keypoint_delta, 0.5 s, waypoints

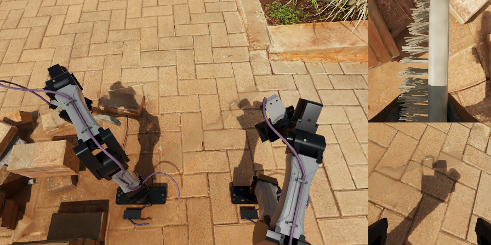R 275 687 378, -13 71 69, 89 -23 40, 82. L -412 731 415, -30 95 6, 35 6 93, 33. Camera 966, -2 88 47, 100 2 0

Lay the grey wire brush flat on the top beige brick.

R500500500504499502496501498 L373483401468492490498497492
